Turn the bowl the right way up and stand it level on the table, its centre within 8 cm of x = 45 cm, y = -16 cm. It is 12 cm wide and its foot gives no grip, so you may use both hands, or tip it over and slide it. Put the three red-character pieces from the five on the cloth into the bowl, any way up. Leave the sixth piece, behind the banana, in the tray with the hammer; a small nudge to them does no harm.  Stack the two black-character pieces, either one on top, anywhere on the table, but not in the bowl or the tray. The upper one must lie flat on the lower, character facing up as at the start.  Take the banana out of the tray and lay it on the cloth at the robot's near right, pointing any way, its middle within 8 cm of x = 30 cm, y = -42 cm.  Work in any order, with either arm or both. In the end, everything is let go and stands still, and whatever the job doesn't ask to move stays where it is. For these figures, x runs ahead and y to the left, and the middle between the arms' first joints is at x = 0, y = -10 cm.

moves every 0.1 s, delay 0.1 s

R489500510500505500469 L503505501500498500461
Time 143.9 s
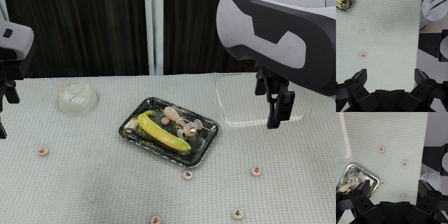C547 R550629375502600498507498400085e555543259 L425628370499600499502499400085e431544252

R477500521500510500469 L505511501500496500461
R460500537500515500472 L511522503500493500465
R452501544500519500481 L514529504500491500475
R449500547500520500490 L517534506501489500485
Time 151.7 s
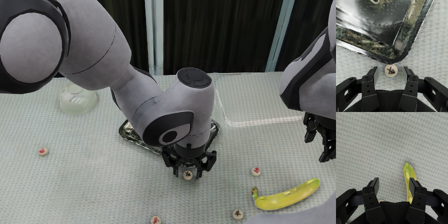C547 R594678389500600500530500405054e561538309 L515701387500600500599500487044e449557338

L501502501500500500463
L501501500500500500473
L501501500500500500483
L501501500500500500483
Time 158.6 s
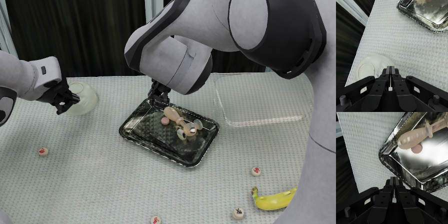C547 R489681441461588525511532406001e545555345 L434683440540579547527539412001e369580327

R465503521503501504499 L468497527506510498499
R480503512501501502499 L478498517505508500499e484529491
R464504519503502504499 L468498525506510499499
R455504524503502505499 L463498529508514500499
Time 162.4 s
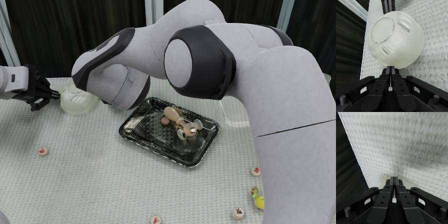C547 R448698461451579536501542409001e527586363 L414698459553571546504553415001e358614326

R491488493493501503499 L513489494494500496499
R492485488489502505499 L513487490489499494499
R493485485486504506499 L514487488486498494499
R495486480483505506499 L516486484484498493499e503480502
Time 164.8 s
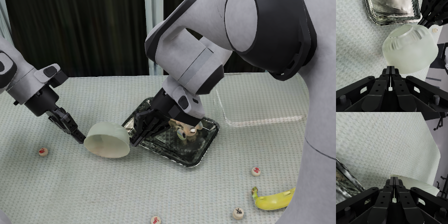C547 R482685398437569465439428468001e545554343 L447684402562571468550432446001e371576327

R512497474482508499499 L535502475482495505499
R513497476482507498499 L535501476482496506499
R513497479482507498499 L535500477482496506499
R512497481482507498499 L533500480483496507499
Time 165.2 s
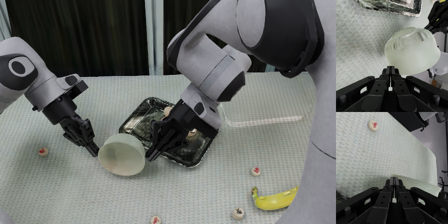C547 R492685388435562455433426496001e549553343 L457685392559567454559426468001e377574332

R511498482482507499499 L532500481483496507499e524497521
R510499485482506498499 L529501484482497508499e525499522
R511499487481505498499 L528501486482497508499
R509499490481504497499 L525502489483497509499
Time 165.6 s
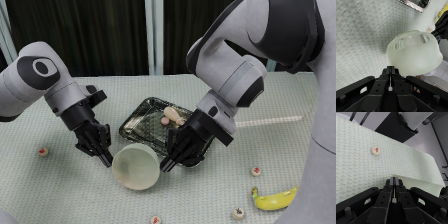C547 R501686380434552446429433522001e552555345 L467686385554561441569429490001e385574340

R508500492481504498499 L521502490483497509499
R505501494482503497499 L517502492483498510499
R504502496482502497499 L516503495483498510499
R501501500484501497499 L512504497485498509499
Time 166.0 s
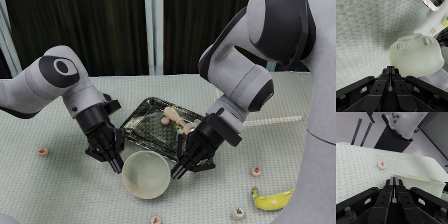C547 R507687376434541437427446542001e554560351 L473687381548553430579440509001e391577348

R498501501486501498499 L509503497487499507499
R496501507492501500499 L507503505493499504499
R497501512 L508503511
R497502515 L508505514
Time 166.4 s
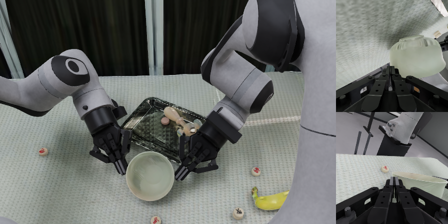C547 R508689377435533432425457550001e555567357 L475689382545546423584448518001e396583353

R496502514 L507506512
R496503513 L506507511e510510509
R496504512 L507507511e510509508
R496505509 L506506508
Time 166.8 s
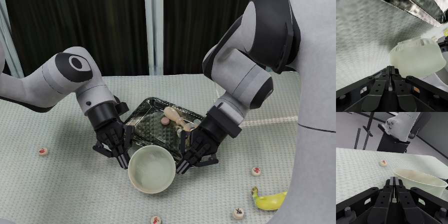C547 R509690382435533432425457550001e555570359 L476691387545546423584448518001e398586356

R500500500500500500499 L500500500
R500500500 L500500500
R500499498 L500498498
hold
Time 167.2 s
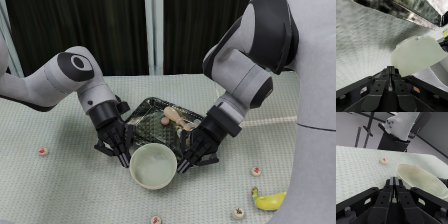C547 R510691383435533431425457550001e555571360 L476691389545546424584448518001e399587357

hold
L499500498
hold
hold
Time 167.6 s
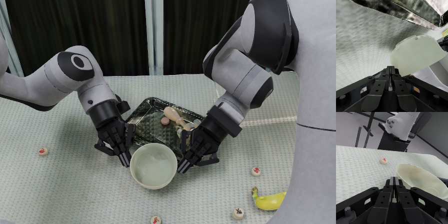C547 R510691383435533431425457550001e555571360 L476691389545546423584448518001e399587357

hold
hold
R507494499 L492495501
R515488498 L486490502
R524476498502500498540 L486477499502500500540
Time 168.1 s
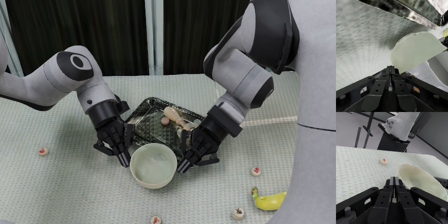C547 R511690383435533432425456550001e556569359 L475690389545546423584449518001e399585356

R527469498505499495540 L492468495502500500540
R535478501517496486540 L508477479514501508540
R543493503527493478534 L518491469526501515532
R550503503532493474525 L529501454534501519523e549410435
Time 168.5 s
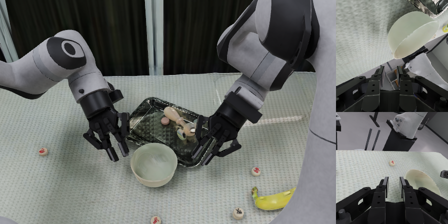C547 R524681385442552437418459541025e557557347 L474681386541559430587452511028e401571346

R550503500531493476517 L530501450535501518513e568418423
R554504503531493476509 L529502454535501518500
R554503504531493475500 L529498460529501515500
R530502501518496485500 L517500473520500511500
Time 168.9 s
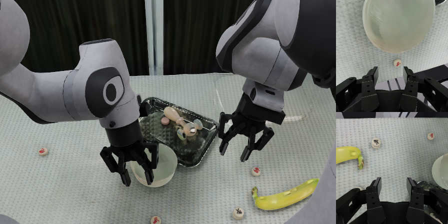C547 R545682388473591467404477516046e554542324 L486682367518593467597478491046e428543316

R524504500517497486500 L514501481521500510500
R531505508523495482500 L514504480525501512500
R532508505521496484500 L516510477519501509500e530510445
R519512492508499494500 L513515480507500504500e505503494
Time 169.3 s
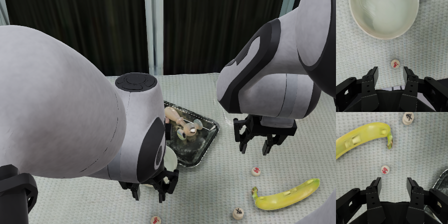C547 R558683390497600496400497506046e555538313 L493683357500600499599500486046e458541283

R512508505 L504509500498499497500
R506502508 L499502508
L503499499
L504500497
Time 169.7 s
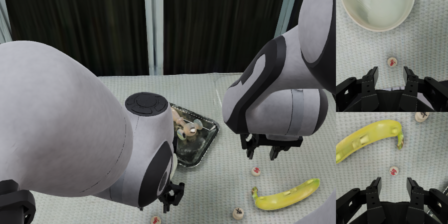C547 R562686390500600500400500505046e556538313 L494686355500600500599500487046e458541282

hold
hold
hold
L502499500
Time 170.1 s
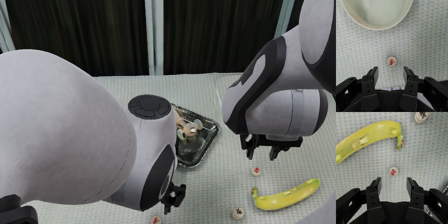C547 R561686389500600500400500505046e556538312 L494686354500600501599500487046e459541281

hold
hold
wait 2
R500511499 L500511500
R500523498 L500522501
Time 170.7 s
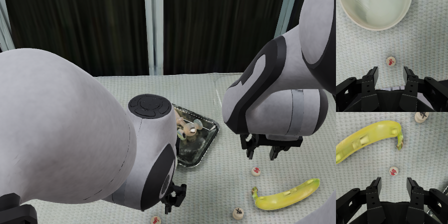C547 R562686389500600500400500505046e556539314 L495686354500600501599500487046e459542282

R500535498 L500532502
R499538499 L500534503
R499527501 L501530500e538520505
R499517503 L501524499e532518500
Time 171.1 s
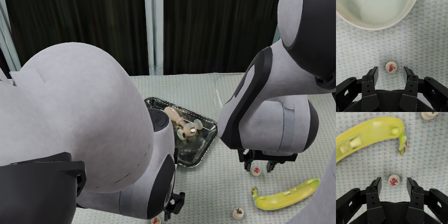C547 R561699388500600499400500505046e555542325 L494697355500600500599500487046e465544291

R501506502500500500460 L502510500500500500460
R501502501500500500460 L501502501499500500460
R500501500500499500462 L498500502499500500463
R500501500500499500471 L500500500500500500473
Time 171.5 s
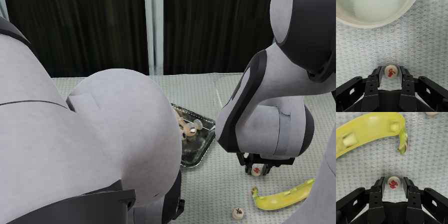C547 R561701389500600500400500505030e554544329 L494701355500600500599500487027e473548291

R500501500500500500480 L500500500500500500482
R500501500500500500483 L500501499500500500483
R500501500500500500483 L499501499500500500483
R500488500500500500483 L500485499
R500475500 L499468500
